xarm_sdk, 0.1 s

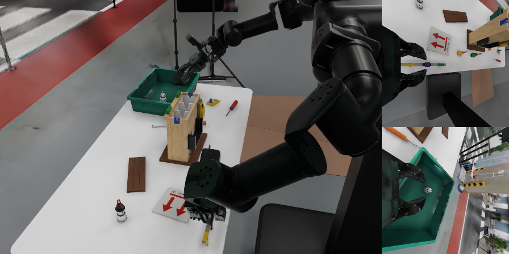R 614 -363 108, 69 33 -64, 42 -91 0, 50. L 287 386 69, 1 -53 -85, -100 -2 0, 36. Camera 152 1109 837, 21 -82 -54, -97 -25 0
right.set_servo_cartesian([614.4, -362.7, 107.8, -179.8, -50.1, 25.0])
right.set_gripper_position(460)
left.set_servo_cartesian([287.1, 385.7, 69.3, -179.9, -31.9, -88.8])
left.set_gripper_position(327)

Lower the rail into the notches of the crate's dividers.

right.set_servo_cartesian([614.4, -362.7, 107.8, -179.8, -50.2, 25.0])
right.set_gripper_position(463)
left.set_servo_cartesian([286.8, 381.9, 64.4, -179.9, -32.1, -88.9])
left.set_gripper_position(332)
